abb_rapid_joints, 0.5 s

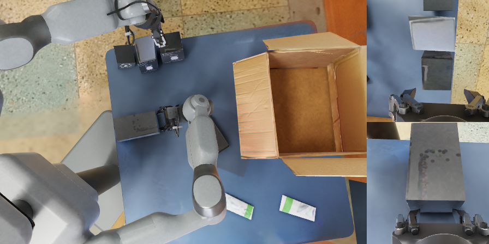R joints 23 60 -94 72 29 21 -61, 407 -69 36, -38 32 -87, 63 77 1, 61. L joints -59 -82 125 -64 58 -41 -26, 664 94 272, 19 -18 -97, 66 75 -1, 89. Camera 386 -208 1438, 6 4 -100, 63 -78 1
T_ROB_R: MoveAbsJ [23.1,60.2,-93.6,72.4,28.9,21.2,-61.2], vmax, fine, tool0;
T_ROB_R: g_MoveTo 60.6;
T_ROB_L: MoveAbsJ [-59.5,-82.1,125.4,-63.9,58.3,-41.1,-26.2], vmax, fine, tool0;
T_ROB_L: g_MoveTo 88.8;

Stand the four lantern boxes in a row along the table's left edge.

T_ROB_R: MoveAbsJ [23.5,61.5,-93.7,80.6,28.0,14.3,-58.1], vmax, fine, tool0;
T_ROB_R: g_MoveTo 59.7;
T_ROB_L: g_MoveTo 89.4;
